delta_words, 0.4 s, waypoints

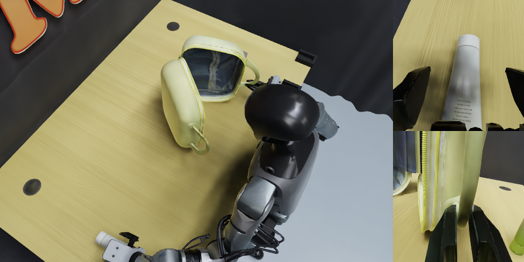R 197 866 648, -92 -9 37, 38 -14 91, 9. L -236 886 73, -73 59 35, 40 -4 91, 76. Camera 967, 0 89 46, 100 0 0

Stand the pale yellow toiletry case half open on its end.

R right 11 down 4 ccw 1 close 9 L right 0 open 1
